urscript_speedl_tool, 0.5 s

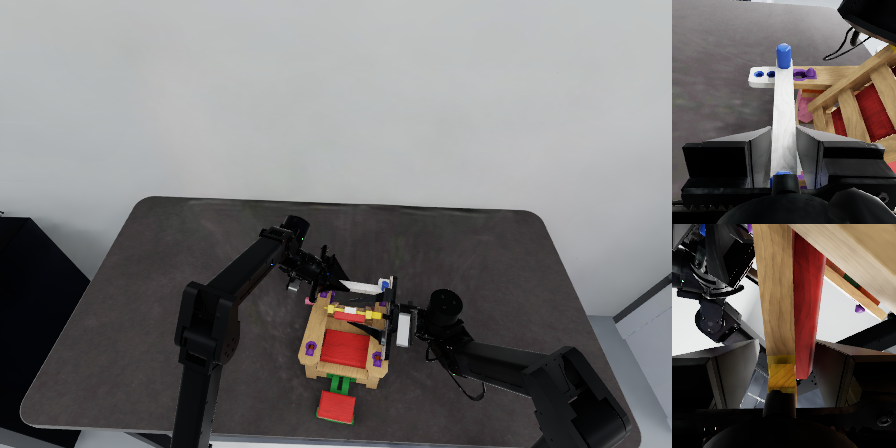R 47 692 353, -99 1 15, -13 48 -87, 41. L 38 757 460, 85 50 -18, -15 -10 -98, 20. Camera 886, 1 75 66, 100 -2 0

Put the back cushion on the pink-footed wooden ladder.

speedl(in_tool([0.000, 0.000, 0.000, 0.00, 0.00, 0.00]), a=5) # right
rq_move(137) # right
speedl(in_tool([0.036, -0.005, -0.024, 0.00, -0.02, 0.00]), a=5) # left
rq_move(255) # left
